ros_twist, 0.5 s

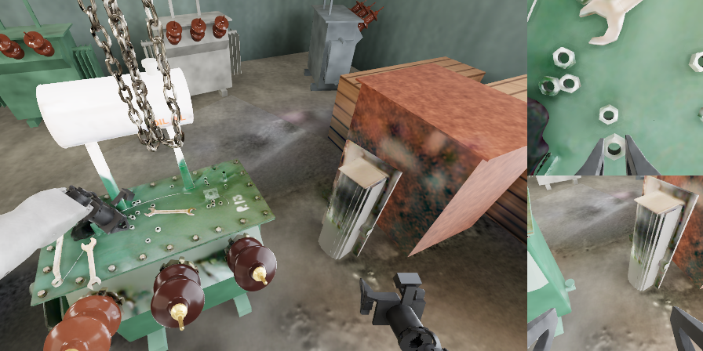R 440 -235 140, 92 2 -39, 1 -100 -2, 89. L 676 525 38, 28 -20 -94, -57 -82 0, 16. Base. Camera 158 59 775, 72 -1 -69, 0 -100 1

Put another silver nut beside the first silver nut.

right_twist: {linear: {x: 0.000, y: 0.000, z: 0.000}, angular: {x: 0.00, y: 0.00, z: 0.00}}
right_gripper: {position: 0.089}
left_twist: {linear: {x: -0.004, y: -0.015, z: 0.007}, angular: {x: 0.00, y: -0.01, z: 0.07}}
left_gripper: {position: 0.000}
cmd_vel: {linear: {x: 0.000, y: 0.000}, angular: {z: 0.000}}
